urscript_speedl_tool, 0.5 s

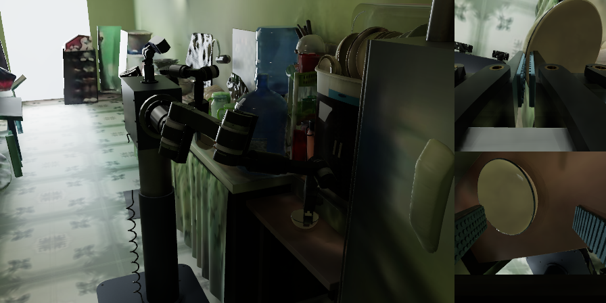R 316 817 1490, 5 86 50, -12 50 -85, 83. L -149 659 2004, -6 95 30, 82 -12 55, 4. Camera 908, 0 34 94, 100 0 0

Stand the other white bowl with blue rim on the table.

speedl(in_tool([0.000, 0.000, 0.000, 0.00, 0.00, 0.00]), a=5) # right
rq_move(0) # right
speedl(in_tool([-0.424, -0.103, -0.092, 0.12, -0.77, 0.92]), a=5) # left
rq_move(255) # left
